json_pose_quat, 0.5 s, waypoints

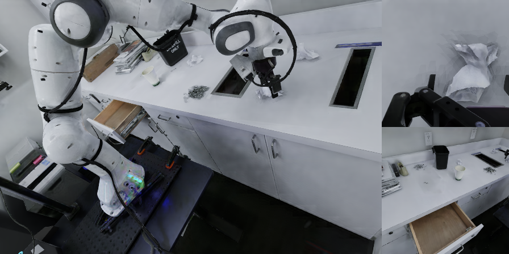R 525 -426 26, 0 0 -100, 73 68 0, 88. Camera -34 -662 540, 42 62 -66, 50 -77 -40
{"arm": {"position": [0.525, -0.426, 0.026], "rotation": [0.001, 0.397, 0.918, 0.000], "gripper": 0.088}}

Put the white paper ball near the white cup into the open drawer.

{"arm": {"gripper": 0.044}}
